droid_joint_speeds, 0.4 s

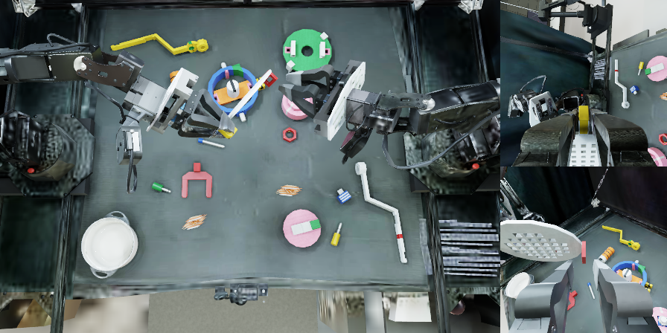R joints 12 -26 33 -64 38 -86, 36 -67 347, 38 85 -37, 80 -50 -32, 21. L joints 3 -20 21 -47 34 129, -53 34 375, -37 -84 -39, -7 44 -89, 10. Camera -264 -1 990, 24 0 -97, -1 -100 0

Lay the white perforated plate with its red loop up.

[0.00, 0.00, 0.00, 0.00, 0.00, 0.00, 0.71, 0.00, 0.00, 0.00, 0.00, 0.00, 0.00, 1.00]
